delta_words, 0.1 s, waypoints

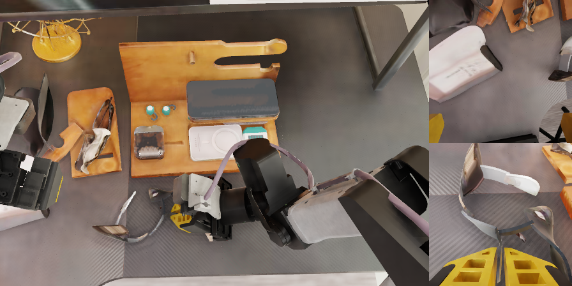R -14 716 206, -87 49 -1, -1 1 100, 4. L -237 556 203, 4 98 20, 98 0 -17, 93. Camera 738, 6 90 43, 100 -7 0

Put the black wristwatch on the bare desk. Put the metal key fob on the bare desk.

R left 5 down 3 near 1 tipnear 1 tipright 1 close 4 L right 0 tipaway 0 open 1
